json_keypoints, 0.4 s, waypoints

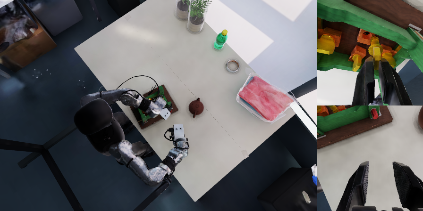R 277 -205 101, 32 56 -76, 86 -51 -1, 33. L 258 -21 81, -9 22 -97, -97 -24 4, 7. Camera 107 -282 1257, 15 21 -97, 79 -61 -1
{"right": {"points": [238.5, -271.7, 192.4, 254.0, -191.2, 100.9, 299.7, -217.9, 100.4]}, "left": {"points": [269.1, -47.5, 198.1, 244.8, -24.7, 82.0, 270.9, -18.3, 80.9]}}

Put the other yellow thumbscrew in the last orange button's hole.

{"right": {"points": [238.6, -271.8, 192.5, 254.2, -191.4, 100.9, 299.7, -218.1, 100.3]}, "left": {"points": [274.4, -48.1, 206.5, 257.8, -26.0, 89.3, 277.2, -20.9, 89.3]}}
